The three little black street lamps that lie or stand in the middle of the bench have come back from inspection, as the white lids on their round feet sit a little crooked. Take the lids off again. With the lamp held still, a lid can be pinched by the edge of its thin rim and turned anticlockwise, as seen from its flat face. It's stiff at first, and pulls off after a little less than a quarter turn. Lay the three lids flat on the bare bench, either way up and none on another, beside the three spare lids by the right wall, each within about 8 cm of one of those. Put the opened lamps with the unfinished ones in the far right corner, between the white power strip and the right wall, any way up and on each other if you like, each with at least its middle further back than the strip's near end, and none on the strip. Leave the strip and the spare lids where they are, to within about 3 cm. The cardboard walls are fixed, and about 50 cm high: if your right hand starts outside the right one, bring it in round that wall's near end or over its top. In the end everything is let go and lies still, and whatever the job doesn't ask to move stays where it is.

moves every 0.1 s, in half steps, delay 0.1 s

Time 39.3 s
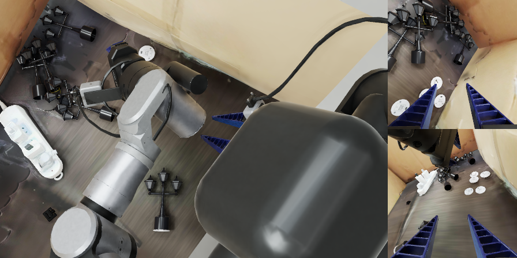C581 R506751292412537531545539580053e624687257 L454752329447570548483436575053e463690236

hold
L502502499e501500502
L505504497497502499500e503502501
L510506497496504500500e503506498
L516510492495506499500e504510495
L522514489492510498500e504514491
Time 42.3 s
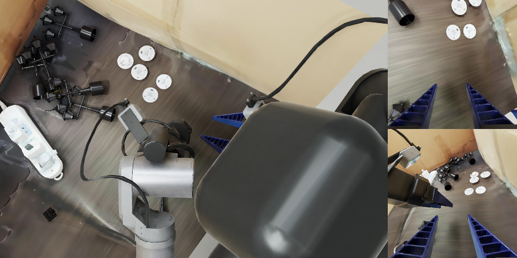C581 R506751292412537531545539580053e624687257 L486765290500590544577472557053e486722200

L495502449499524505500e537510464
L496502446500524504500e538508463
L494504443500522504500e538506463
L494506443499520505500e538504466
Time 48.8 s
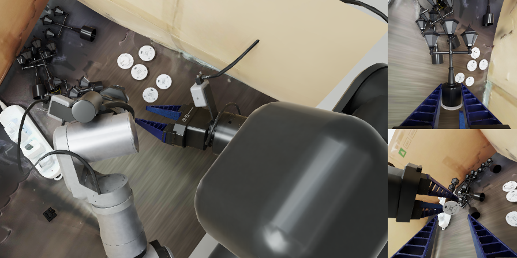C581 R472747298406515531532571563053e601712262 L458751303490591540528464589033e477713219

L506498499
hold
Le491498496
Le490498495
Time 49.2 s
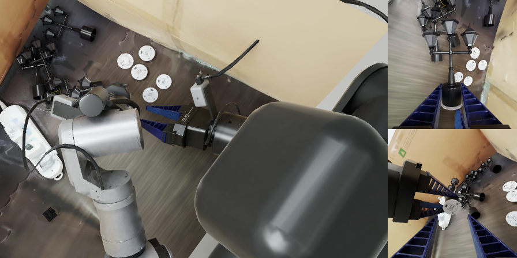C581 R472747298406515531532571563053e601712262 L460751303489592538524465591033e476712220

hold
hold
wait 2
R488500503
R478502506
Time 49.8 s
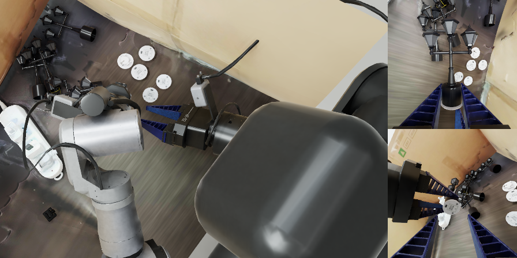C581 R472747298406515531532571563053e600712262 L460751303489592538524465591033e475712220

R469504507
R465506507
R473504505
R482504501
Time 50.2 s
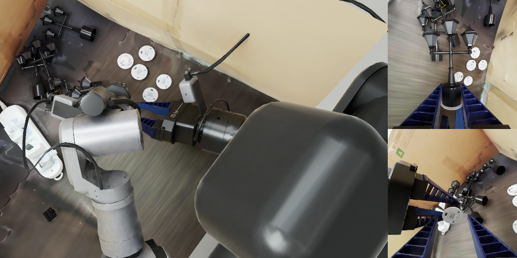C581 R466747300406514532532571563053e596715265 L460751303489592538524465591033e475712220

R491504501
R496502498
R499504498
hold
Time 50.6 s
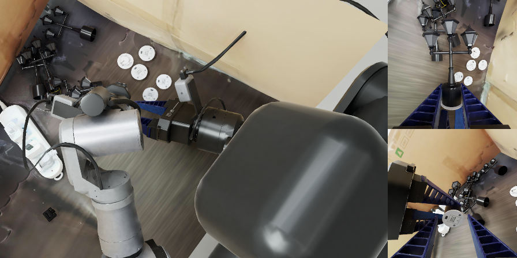C581 R464747301406514531532571563053e595716266 L460751303489592538524465591033e475712220

hold
hold
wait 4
R497500499500500500460
R496502498500500500460
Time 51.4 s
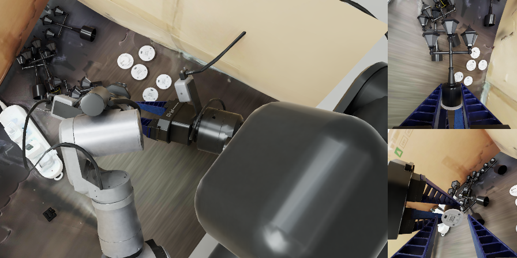C581 R464748300406515531532571563047e594716266 L460751303489592538524465591033e475712219

R496502498500500500461
R499502498500500500465
R500500500500500500465
R500500500500500500465
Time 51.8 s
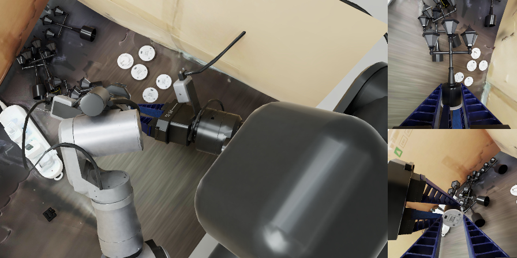C581 R464748300406515532532571562036e594717266 L459751303488592538524466591033e475712219

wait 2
R500500500523496491490
R500500500545494485490
R500500500572488476490
R501502497593486468490
R502502499599484466490
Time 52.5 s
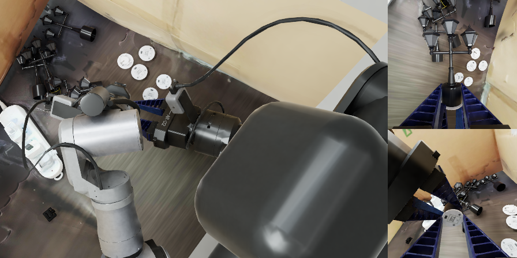C581 R464748300406515532535533588036e594717267 L459751303488592538524466591033e475712219

R501502497599484466490
R501502497599484466490
R502504499599484466490e499506561
R503504498599484466490e499506564
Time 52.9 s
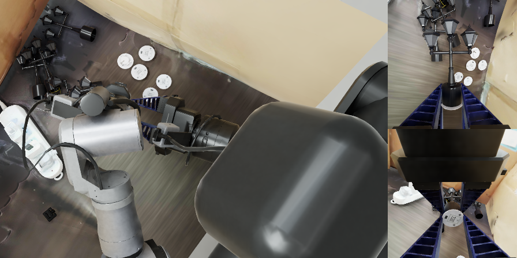C581 R464748300406515532522455586036e594717272 L460751304489592538524465591033e475712220

R505502497600484465490
R503504498556492480490
R500504500511498496490
hold
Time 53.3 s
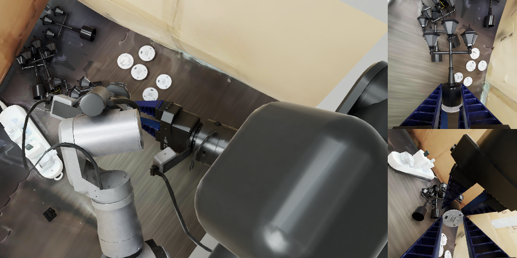C581 R465747300406514532504414552036e594718279 L459751304488592538524465591033e475712220

hold
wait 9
R516504500496502498490 L490504506501506502490
R532504499495502496490 L478506513499510503490
R528510511487508489490 L458506530495524515490
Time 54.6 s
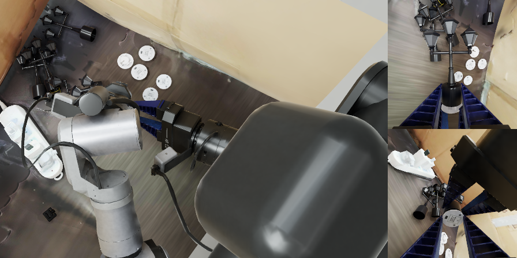C581 R467748300407516532504415553036e594718279 L459751305490592539528465590033e473710220

R513516522478512483490 L449508543493540523490e435446523
R496516540473520482490e473512528 L449512540490550530490e432438522
R483524550470524481490e449520547 L443514530487554536490
R473526544458530493490 L453520514484554535490
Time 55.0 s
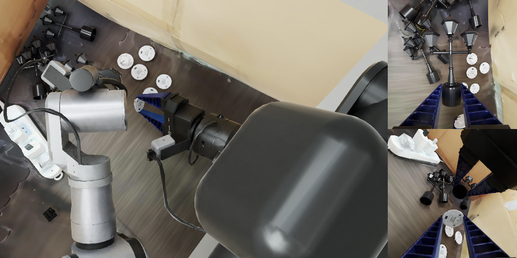C581 R469754306415535538499426567036e593718279 L451753313487592538561477576033e463702225

R475530543445540502490 L451528497482552536490
R486532532441542515490 L454550486481548535490e475476501
R494526520446540526490e480504486 L457566484481544530490e481482500
R499536510447538532490e496500489 L463568485486526520490
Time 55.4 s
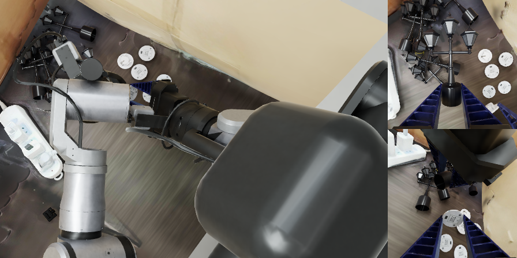C581 R464760312423547543525460588036e582721277 L444760314479592534588503547033e460696227

R496540505451536534490 L474562492495510510490
R498554504460528526490 L484546496497504507490
R496566509469520519490e486502492 L488532496
R499554510484512508490e488504519 L490516499
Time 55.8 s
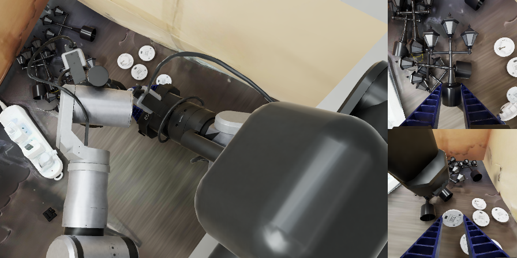C581 R463769313423545546551499586036e580722272 L441771313476592532592511538033e461696228

R497532507 L489510497e489488502
R496516500 L489506497e487486501
R498510501498500501490 L484500496
R499504503e502502527 L489500497
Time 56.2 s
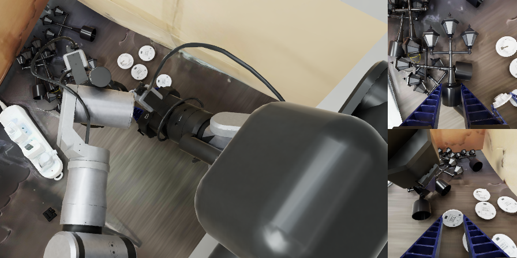C581 R462775314424545546553504585036e578722274 L441773313476592532592511538033e460695229

Re502500527 L489500497
L489500497
L489500497
L489500497
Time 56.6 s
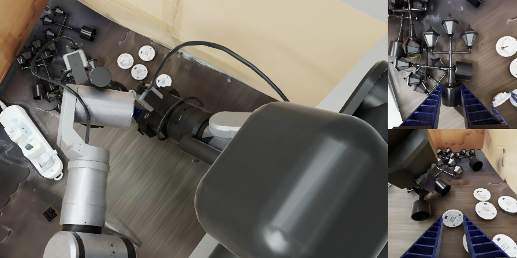C581 R462776314424545546553505584036e578722277 L441773313476592532592511538033e460695229

L492498498
L495498499
hold
hold
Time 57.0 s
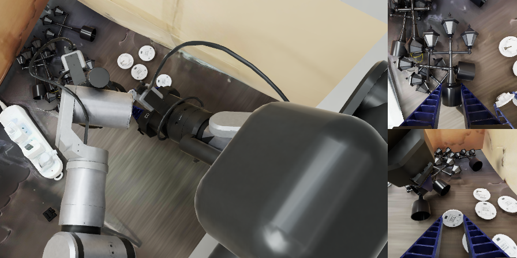C581 R462776314424545546553504584036e579722277 L440773312475592532592512538033e460695229

hold
R500500500500500500519 L500500500500500500521
R500500500500500500519 L500500500500500500521
R500500500500500500516 L500500500500500500517
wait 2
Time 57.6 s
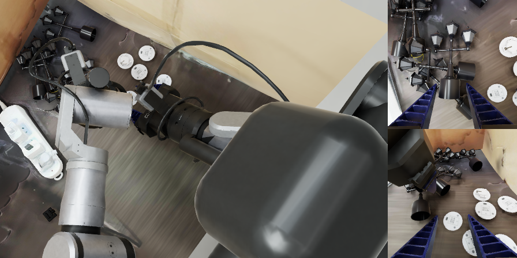C581 R462776314424545546553504584053e579722277 L440773312475591532592512538052e460695229

hold
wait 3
R513490494501500502500 L502490496
R527482486 L505478492
R546462484506504510500 L506446487497498502500
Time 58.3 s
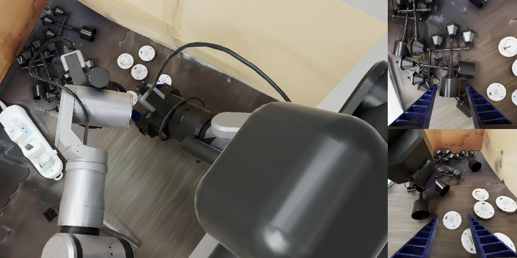C581 R464774314423545546553504584054e581722276 L440772312475591532592512538053e459694228

R560444487511506519500e572478473 L509418483493498504500
R548454483507502515500e559480502 L513412494498500501500
R524462478505496509500 L516424500501498497500
R501468478497494499500 L512450500
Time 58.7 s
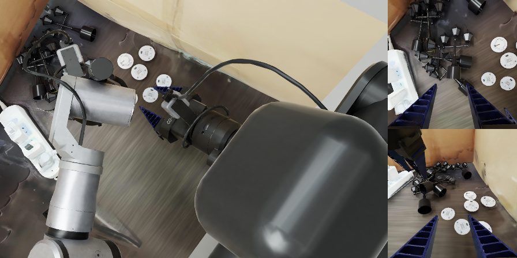C581 R473765311420534550554504584054e592718274 L441757309473592528591514540053e455690227

R493478481490494487500e497504549 L509468504501502497500e487478501
R490472492493498492500e491504547 L504488500e487484498
R494472494498500497500 L498494501
R501488497
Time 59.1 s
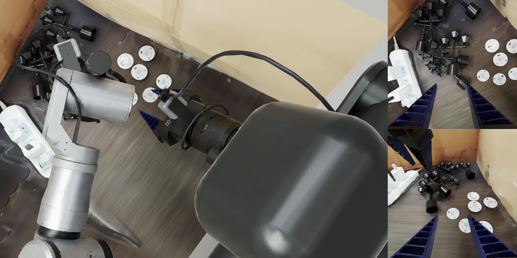C581 R473761308422541547553505585054e593718280 L443751309474592528591513539053e453687228

R497494499
hold
hold
hold
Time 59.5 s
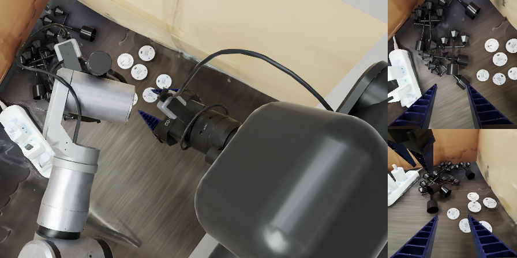C581 R473760308422541547553505585054e592718280 L443751309475593528591513539053e453687228

hold
hold
hold
hold
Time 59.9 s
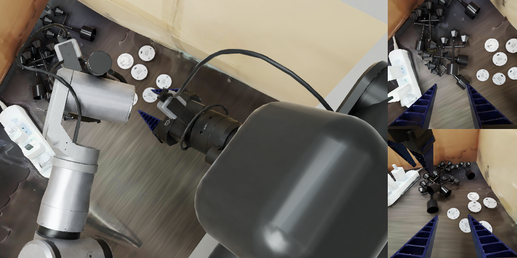C581 R473760308422541547553505585054e592718280 L443751309475593528591513539053e453687228

hold
hold
hold
hold
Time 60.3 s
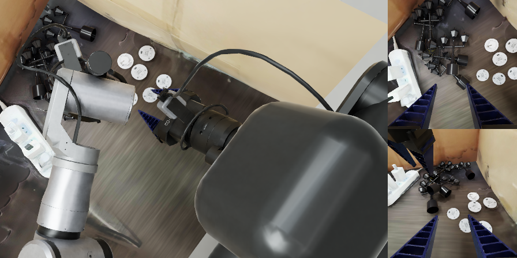C581 R473760308422541547553505585054e592718280 L443751309475593528591513539053e453687228

hold
hold
hold
hold
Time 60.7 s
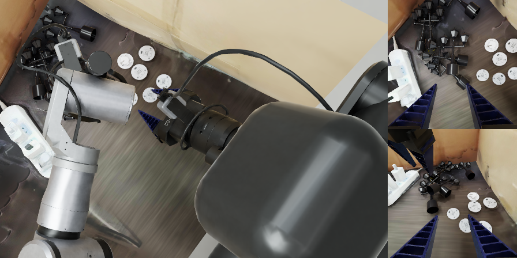C581 R473760308422541547553505585054e592718280 L443751309475593528591513539053e453687228

done
